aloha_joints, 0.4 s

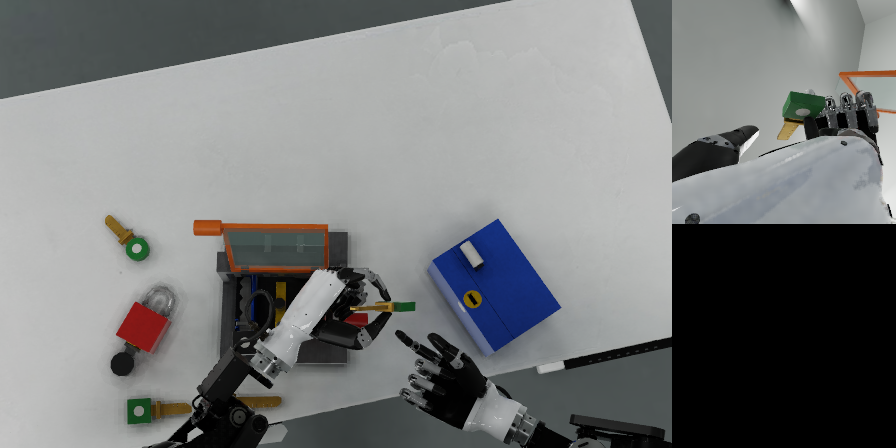R joints -2 -41 19 100 24 33 14, 273 -117 198, 75 32 58, 34 56 -76, 52, tips -18 110 203, -17 183 218, -32 110 174, -53 115 167, -72 125 156. L joints -27 8 -25 -75 74 15 -20, 321 -90 207, -28 -96 4, 94 -27 20, 11, tips 30 118 189, 33 166 199, 39 126 148, 60 131 142, 81 134 135. Camera 170 16 1276, 25 -6 -97, -24 -97 0
[-0.464, 0.138, -0.428, -1.317, 1.298, 0.259, -0.344, 0.13, 0.030, 0.118, 0.189, 0.033, 0.166, 0.199, 0.039, 0.126, 0.148, 0.060, 0.131, 0.142, 0.081, 0.134, 0.135, -0.028, -0.717, 0.337, 1.739, 0.422, 0.570, 0.251, 0.58, -0.018, 0.110, 0.203, -0.017, 0.183, 0.218, -0.032, 0.110, 0.174, -0.053, 0.115, 0.167, -0.072, 0.125, 0.156]

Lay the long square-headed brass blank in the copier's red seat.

[-0.454, 0.125, -0.423, -1.308, 1.308, 0.276, -0.342, 0.00, 0.030, 0.118, 0.189, 0.033, 0.166, 0.199, 0.039, 0.126, 0.148, 0.060, 0.131, 0.142, 0.081, 0.134, 0.135, -0.047, -0.612, 0.345, 1.779, 0.554, 0.491, 0.297, 0.65, -0.018, 0.110, 0.203, -0.017, 0.182, 0.218, -0.032, 0.110, 0.174, -0.053, 0.115, 0.167, -0.072, 0.125, 0.156]
